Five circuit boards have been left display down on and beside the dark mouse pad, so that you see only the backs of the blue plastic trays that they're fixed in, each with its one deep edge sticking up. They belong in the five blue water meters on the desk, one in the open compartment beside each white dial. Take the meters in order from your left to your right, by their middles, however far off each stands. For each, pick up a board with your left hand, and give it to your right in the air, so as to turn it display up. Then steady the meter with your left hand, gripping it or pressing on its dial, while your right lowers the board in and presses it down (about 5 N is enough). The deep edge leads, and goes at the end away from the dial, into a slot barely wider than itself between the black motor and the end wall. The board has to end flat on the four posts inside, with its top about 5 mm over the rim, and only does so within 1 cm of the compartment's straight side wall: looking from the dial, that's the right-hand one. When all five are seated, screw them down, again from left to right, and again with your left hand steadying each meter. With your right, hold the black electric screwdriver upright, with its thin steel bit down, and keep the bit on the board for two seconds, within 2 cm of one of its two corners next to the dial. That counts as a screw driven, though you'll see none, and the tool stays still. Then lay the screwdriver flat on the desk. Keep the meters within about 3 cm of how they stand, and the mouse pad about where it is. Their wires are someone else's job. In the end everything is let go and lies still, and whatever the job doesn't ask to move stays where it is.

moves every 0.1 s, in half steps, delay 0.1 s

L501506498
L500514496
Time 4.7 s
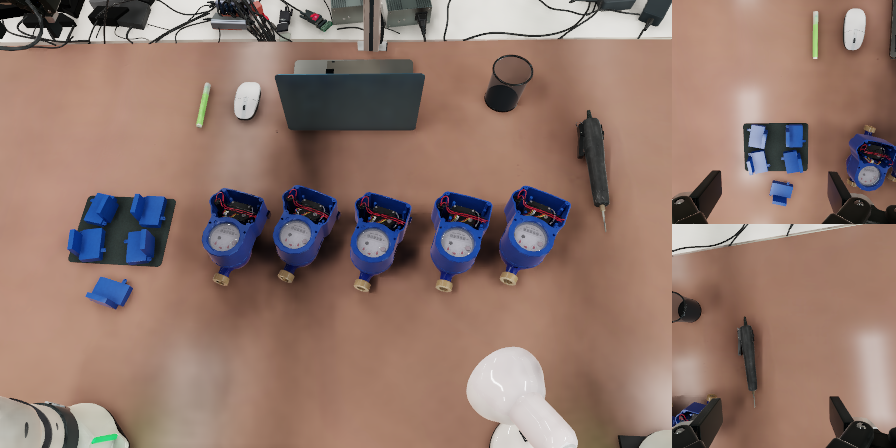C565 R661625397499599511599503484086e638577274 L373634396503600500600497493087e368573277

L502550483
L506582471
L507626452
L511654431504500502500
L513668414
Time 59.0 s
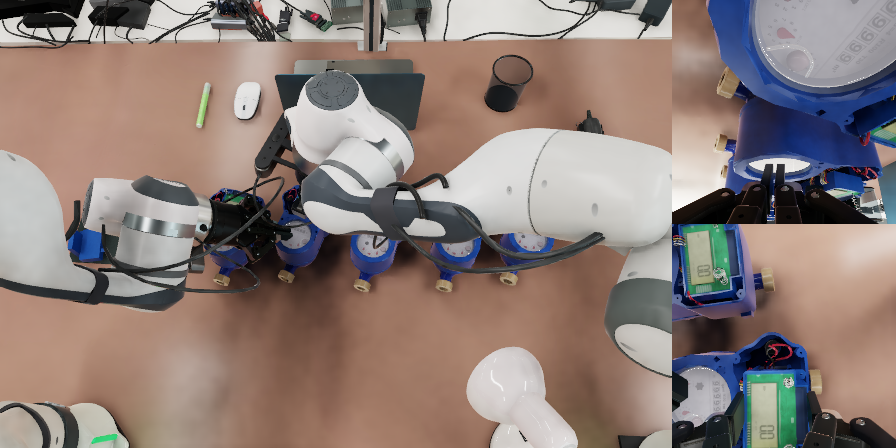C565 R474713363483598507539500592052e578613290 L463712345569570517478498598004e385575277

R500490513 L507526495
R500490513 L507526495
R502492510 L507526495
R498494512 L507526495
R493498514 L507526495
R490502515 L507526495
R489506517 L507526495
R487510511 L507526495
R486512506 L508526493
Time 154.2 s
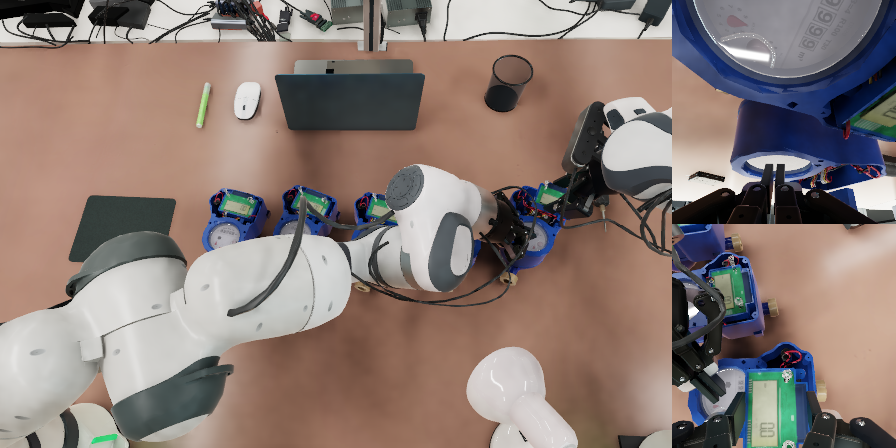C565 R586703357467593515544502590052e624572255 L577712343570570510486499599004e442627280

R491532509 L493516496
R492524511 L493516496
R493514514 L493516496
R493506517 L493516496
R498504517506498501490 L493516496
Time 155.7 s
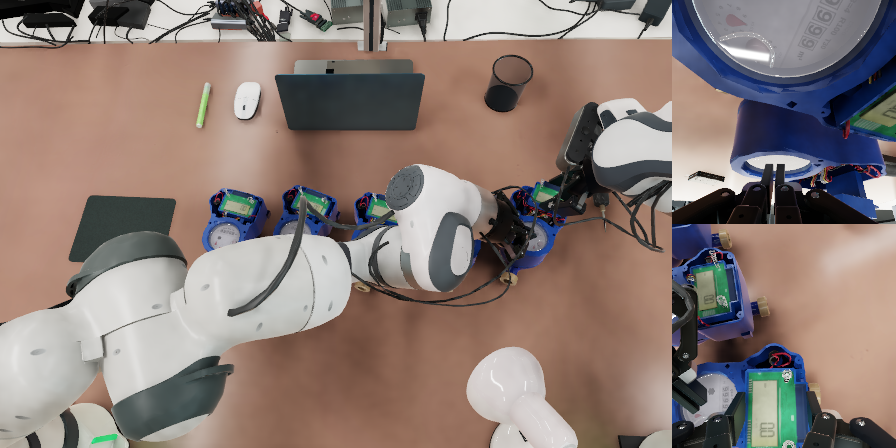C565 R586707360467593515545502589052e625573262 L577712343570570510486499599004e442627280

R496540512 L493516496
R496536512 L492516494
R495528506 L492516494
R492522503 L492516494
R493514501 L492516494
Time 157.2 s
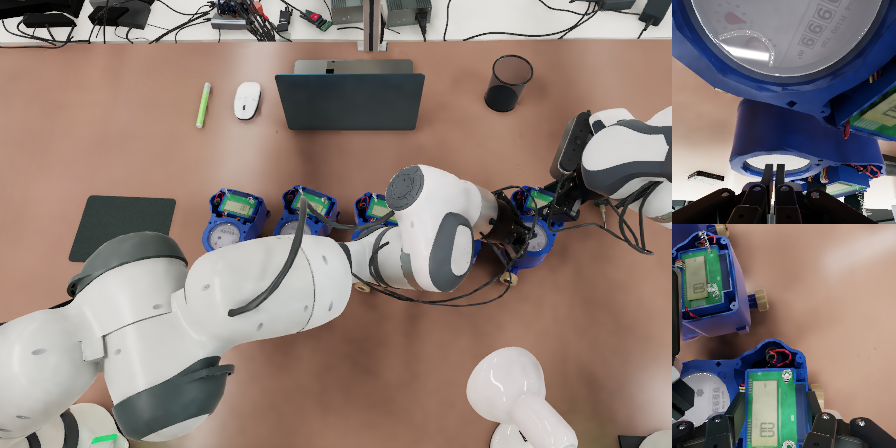C565 R586713361466593515545502590052e625575267 L577712343570570510486499599004e442628280

R501506498 L491516495
R502504496 L491516495
R504502497 L491516495
R504502497 L492516494
R504502497 L492516494
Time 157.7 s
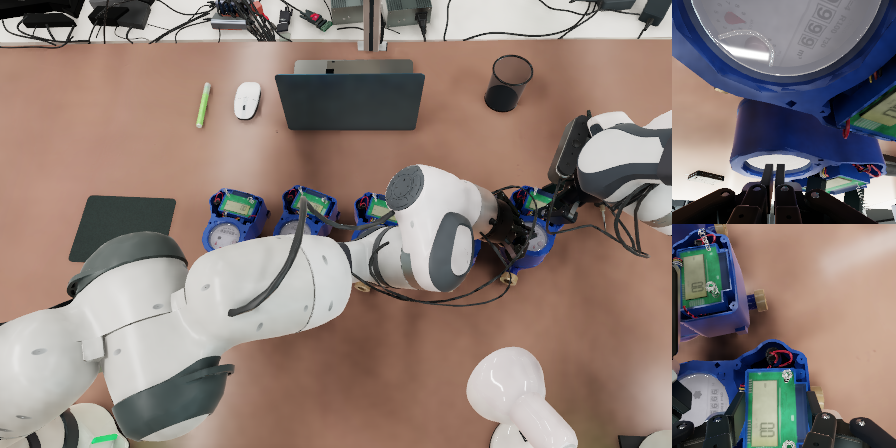C565 R586714361467593516544500590052e625575267 L577712343570570510486499599004e442628280

R504496497498500499514 L492516494
R504490497 L492516494
R504482497498500499505 L492516494
R504472497 L491516495
R502472496498500499492 L491516495
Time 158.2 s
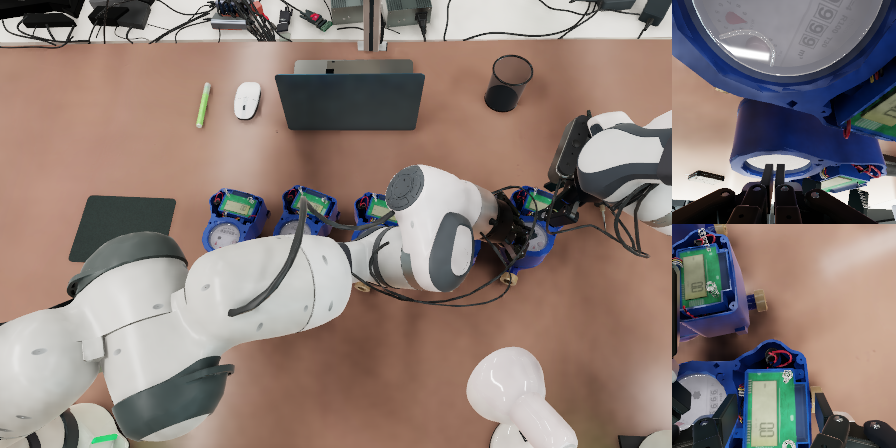C565 R586713361467593517544500590057e625575267 L577712343570570510486500599004e442628280

R502474496 L491516495
R503476495 L491516495
R504480493 L491516495
R502482492 L491516495
R502482492 L491516495
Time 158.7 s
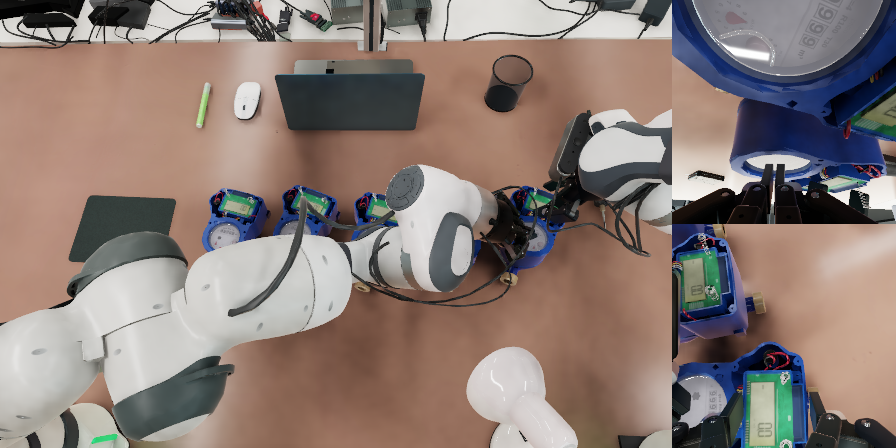C565 R586712361467593517544499590057e625575266 L577712343570570510486500599004e442628280

R502482492 L491514495
R504486493 L491516495
R503492495 L491516495
R502500496 L491516495
R502504496 L491516495
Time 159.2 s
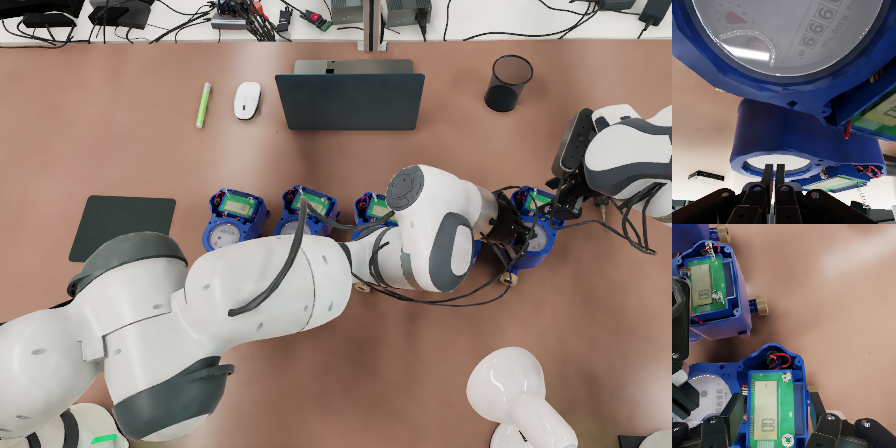C565 R586709361467593516544500590057e625574264 L577712343570570510486500599004e442628280

R502508496 L491516495
R502508496 L491516495
R502508496500500500477 L491516495
R501510498500500500477 L491516495
R499516502502500501460 L491516495
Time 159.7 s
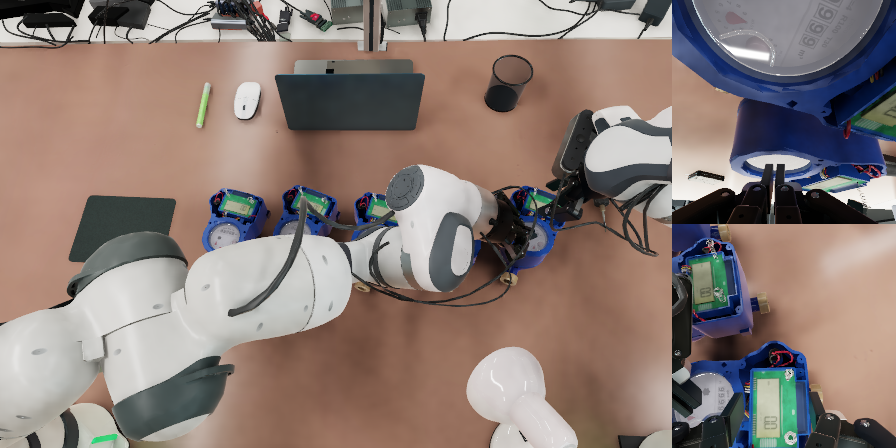C565 R586710360467593515544501590042e625574264 L577712343570570510486500599004e442628280

R500520504502500501470 L491516495
R499520506502500501477 L491516495
R498524508502500501489 L491516495
R497526510 L491516495
R496528512 L491516495
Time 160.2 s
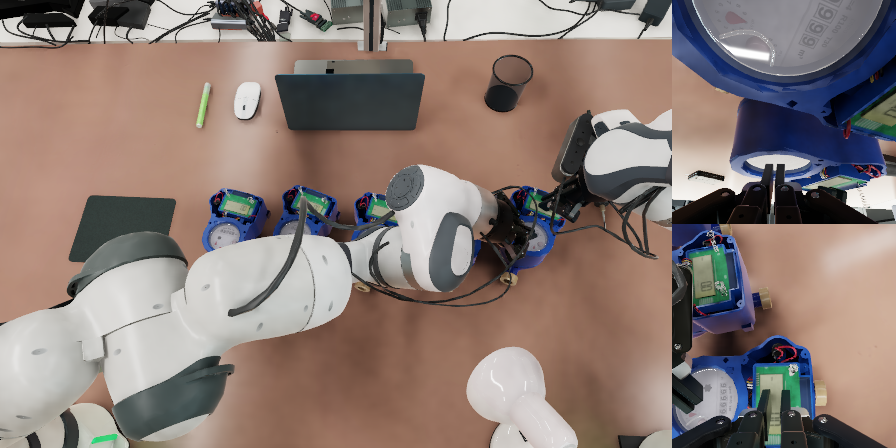C565 R587711359467593515545501590012e625574264 L577712343570570510486500599004e442628280

R496530512 L491516495
R496532512 L491516495
R497532510 L491516495
R497532510 L491516495
R497532510 L492516494
R497532510 L492516494
R497530510 L492516494
R497530510 L492516494
R497530510 L492516494
R497530510 L492516494
R497526510 L492508494
R497520510 L492502494
R497494510 L492474494
R497468510 L490446493
R509448521503486499500 L474424493
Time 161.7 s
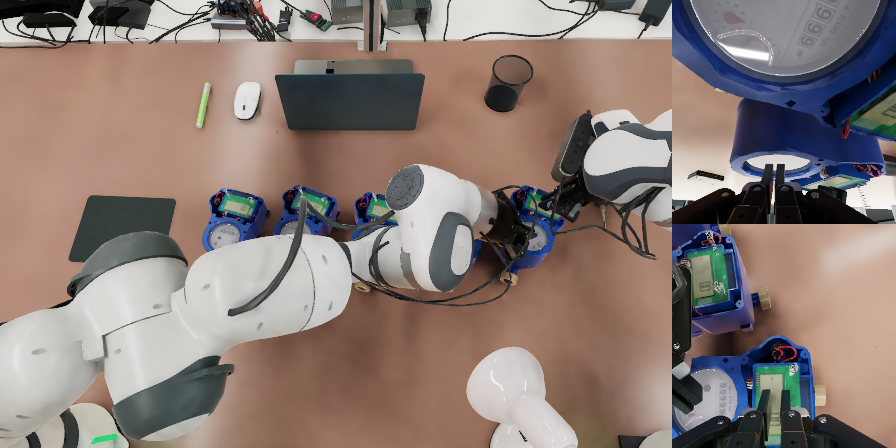C565 R587711359468593515545501590012e625574264 L577712343570570510486500599004e441626280

R520430531502476496500 L460402495
R545446555498452495500 L410404495
R567470578497432492500 L364418492498502504496
R586504599496414495513 L316438489498506504514
R593532619494402499513 L284450486498506504500
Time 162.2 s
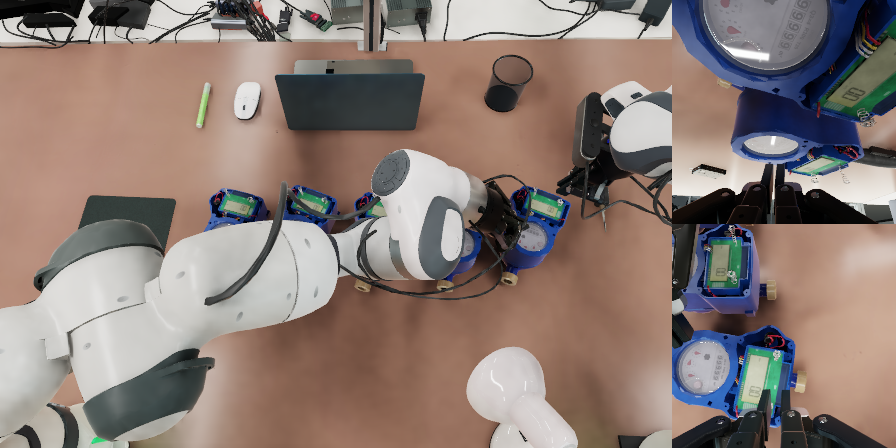C565 R596702364472596504515500599012e628575266 L566705346571570509487500599001e435615281

R592554630490396506528 L267454479498508504500
R588566637488392510517 L261452474500508504491
R584568641487392516532 L263452470501508503486
R581566642487392520520 L267452466499508502486
R580560639486394527529 L270454465498508499500
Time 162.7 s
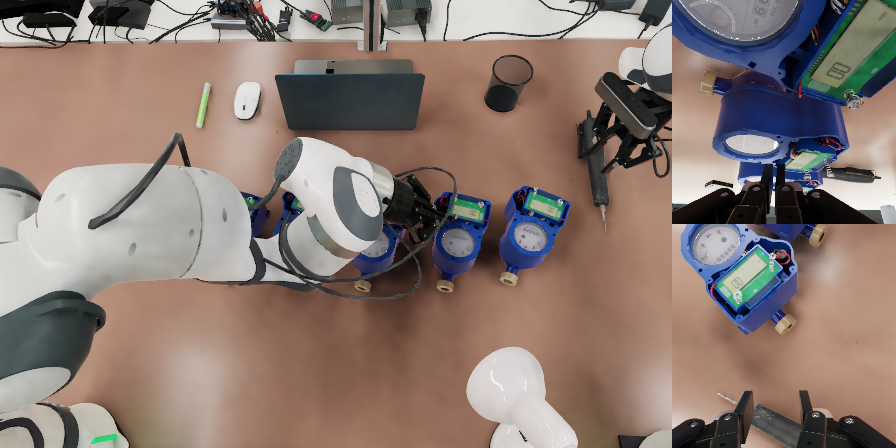C565 R617708382477595478450508586053e637589290 L528704348569572507491499600004e415593283

R579558638485398533517 L272454466498508499500
R565552625487414534512 L275456468497508496500
R552550611489426533500 L276456470497508496496
R527542586494450529500 L278456471497508496514
R505534564498470521500 L281458470499506497500
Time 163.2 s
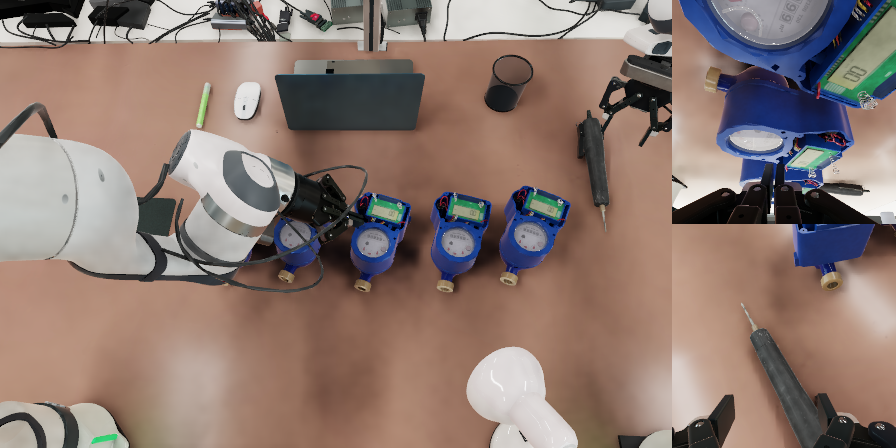C565 R632714397482589458415507551070e643612312 L493703348569572504495499600003e397580280

R489526542501482516500 L282460467499508497500
R482516529502488513500e512556520 L283462465499508497491
R480510521503490511500e514538512 L288466465500508496486
R480508517503492511500 L292470465500508496487
R484510514502498513500 L321488462498508495500
